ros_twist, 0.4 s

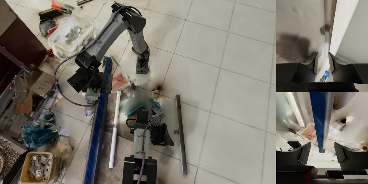R 210 -194 104, 0 0 -100, 100 -1 0, 83. L -153 91 28, -84 -1 -55, -55 3 84, 35. Camera 1 162 886, 2 -37 -93, -100 -5 0

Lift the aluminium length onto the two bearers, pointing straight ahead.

right_twist: {linear: {x: 0.000, y: 0.000, z: 0.000}, angular: {x: 0.00, y: 0.00, z: 0.00}}
right_gripper: {position: 0.084}
left_twist: {linear: {x: -0.001, y: -0.002, z: 0.000}, angular: {x: -0.01, y: 0.00, z: 0.00}}
left_gripper: {position: 0.036}
